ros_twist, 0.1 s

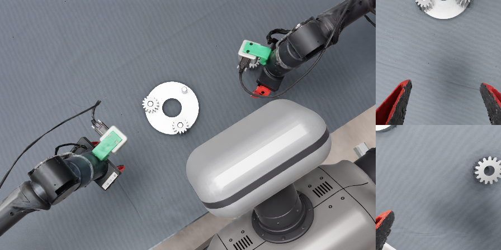R 283 -203 113, 10 24 -97, 53 -83 -15, 98. L 313 199 177, 8 -34 -94, -97 -23 0, 65. Camera 146 103 1208, 13 -8 -99, -55 -83 0

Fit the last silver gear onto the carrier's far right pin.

right_twist: {linear: {x: 0.117, y: -0.046, z: -0.072}, angular: {x: -0.06, y: -0.41, z: 0.50}}
right_gripper: {position: 0.098}
left_twist: {linear: {x: 0.000, y: 0.000, z: 0.000}, angular: {x: 0.00, y: 0.00, z: 0.00}}
left_gripper: {position: 0.066}
